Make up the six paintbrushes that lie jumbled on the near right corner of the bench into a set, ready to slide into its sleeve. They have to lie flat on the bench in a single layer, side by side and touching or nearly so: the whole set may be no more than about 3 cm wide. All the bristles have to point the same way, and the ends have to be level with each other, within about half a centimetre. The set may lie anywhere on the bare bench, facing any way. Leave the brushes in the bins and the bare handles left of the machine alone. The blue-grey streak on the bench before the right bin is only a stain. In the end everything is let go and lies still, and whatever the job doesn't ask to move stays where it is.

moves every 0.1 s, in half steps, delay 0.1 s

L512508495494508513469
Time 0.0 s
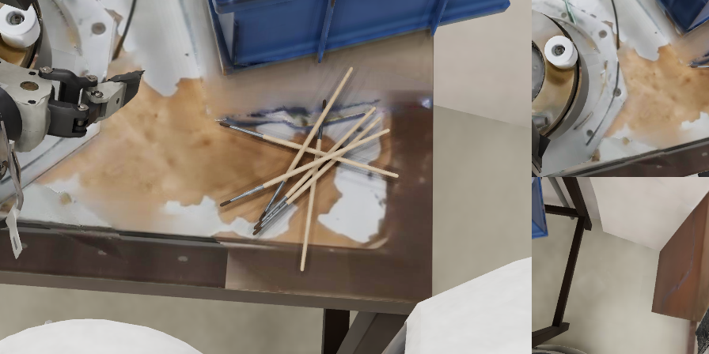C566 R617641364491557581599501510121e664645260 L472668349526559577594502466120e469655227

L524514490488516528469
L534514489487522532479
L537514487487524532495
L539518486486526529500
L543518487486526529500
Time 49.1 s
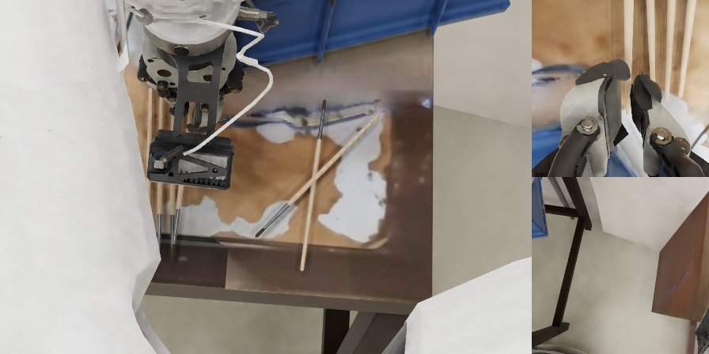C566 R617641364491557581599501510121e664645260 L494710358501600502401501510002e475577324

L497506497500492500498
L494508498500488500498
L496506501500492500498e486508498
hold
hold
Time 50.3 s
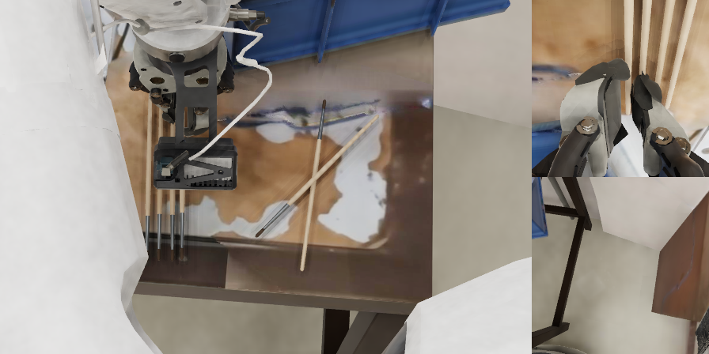C566 R617641364491557581599501510121e664645260 L492712358501600502400501502003e472580324

L502508501
L502504501
hold
hold
hold
L504500501500502500514
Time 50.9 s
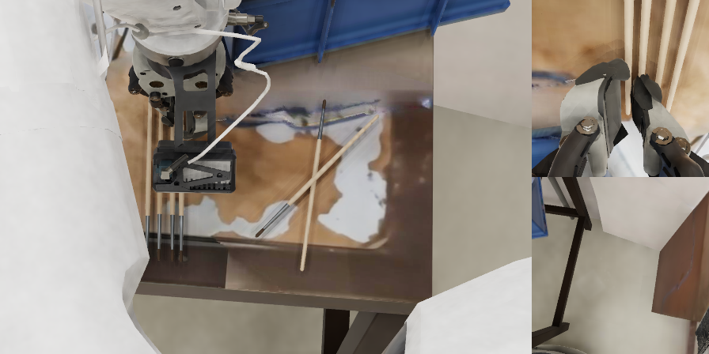C566 R617641364491557581599501510121e664645260 L492713358501600502400501501003e472581324

L502500501500502500508
L502498501
L501496498
L511488497500502500500
L522478494500506500500
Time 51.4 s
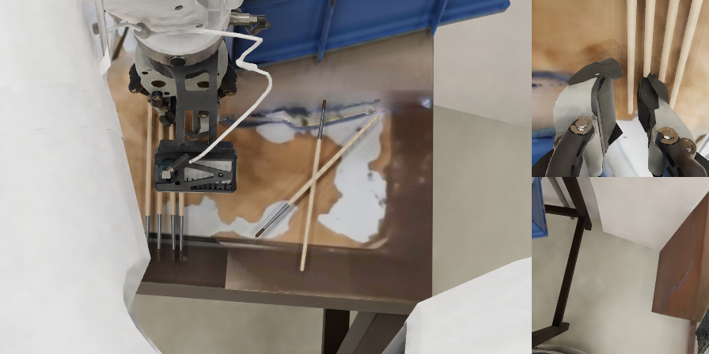C566 R617641364491557581599501510121e664645260 L493713358501600502400501502011e473580325

L546478490500514500500
L564482484500520500500
L558486485500518500500
L556490486500518500500
L562492484500520500500
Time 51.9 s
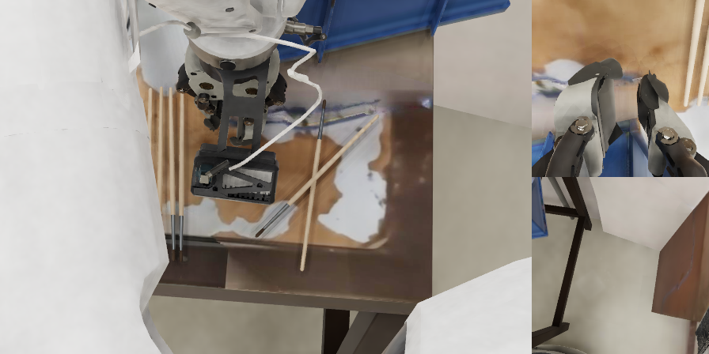C566 R617641364491557581599501510121e664645260 L504709355501600501401501515011e478577325

L565494483498518499500
L561496483498522499500
L554498486500524500500
L538500490500516500500e516506502
L529500491498516501500e514506502
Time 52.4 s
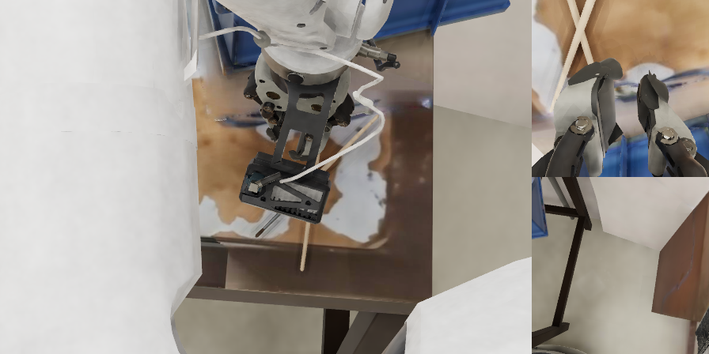C566 R617641364491557581599501510121e664645260 L519708351501600501405501532011e487577326

L529502491498520501500
L524500494500516500500
L518502495500518500500
L516502494498522499500
L512502495498516501500
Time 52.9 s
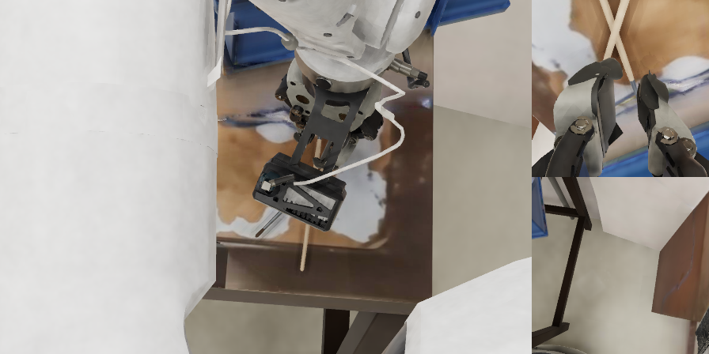C566 R617641364491557581599501510121e664645260 L525708350501600499412502547011e491578326

L506502500499516502500
L507502498499522502500
L505502497499516502500
L504502499499516502500
L506502502499522502500
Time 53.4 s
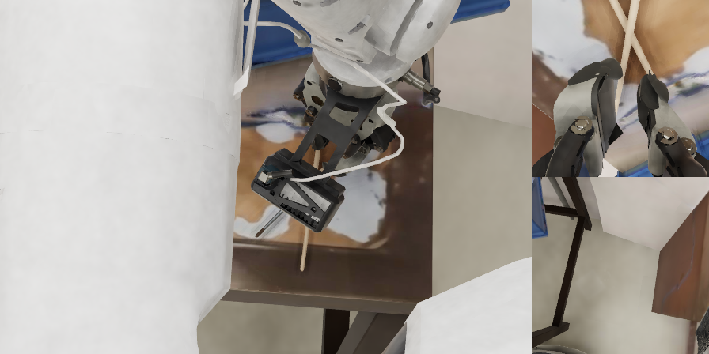C566 R617641364491557581599501510121e664645260 L528709349501600498420502560011e495578326

L506504500499520502500
L506504500499516502500
L500504500499508502500
hold
L496502501
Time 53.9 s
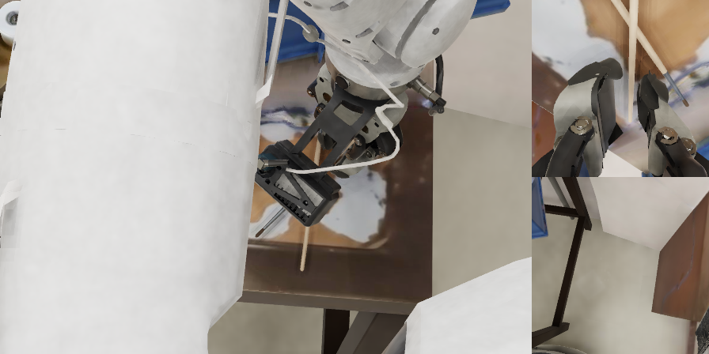C566 R617641364491557581599501510121e664645260 L530709348500600497429501570011e498578326

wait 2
L498506499
L498510499
L498512499
L498512499
L500512500
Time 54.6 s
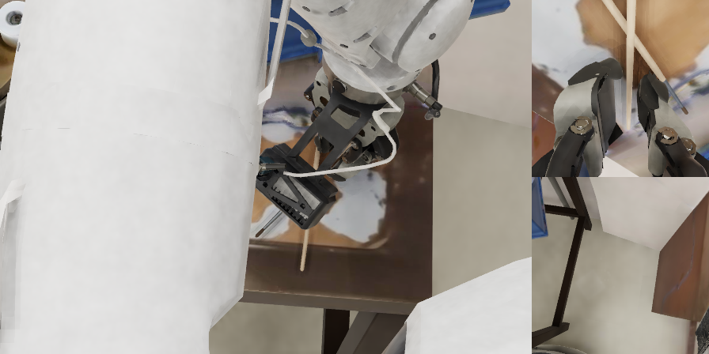C566 R617641364491557581599501510121e664645260 L529711348499600497429501570011e499579326

L500510500
L499506502
hold
hold
hold
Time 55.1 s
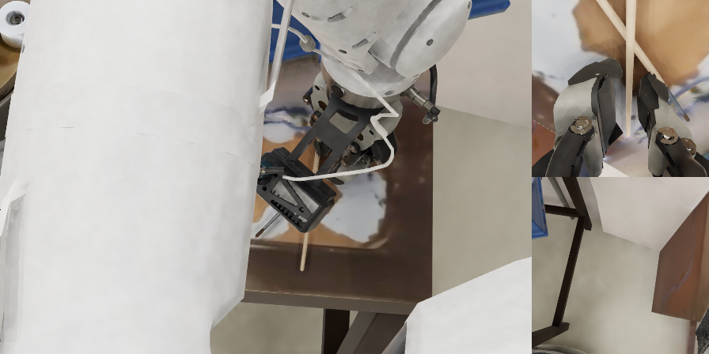C566 R617641364491557581599501510121e664645260 L529713348499600497429501570011e499581326

hold
L500502500500500500489
L500500500500500500489
hold
hold
hold
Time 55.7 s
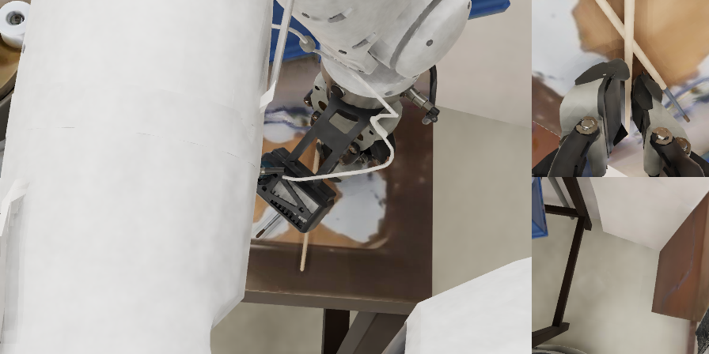C566 R617641364491557581599501510121e664645260 L529713348499600497429501570003e498581326

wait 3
L491488502500496500497
L481478501500494500497
L455478504501484498497
L434482505502478499497
L443488505502482501497
L448492502500482500497
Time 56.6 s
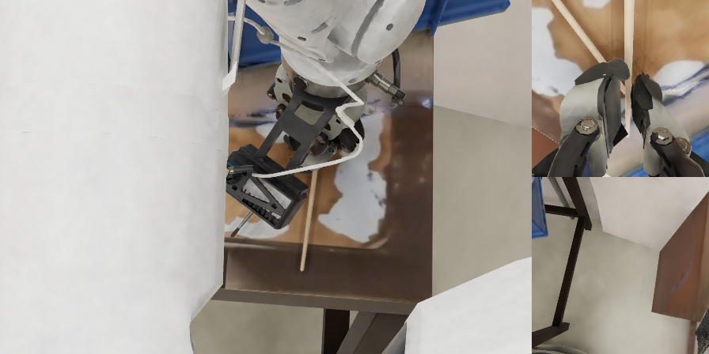C566 R617641364491557581599501510121e664645260 L520709349500600498422501562003e491576326

L437496503500478500497
L441498504500482500497
L451500503500480500497
L454502502502476499497
L464502503502484501497
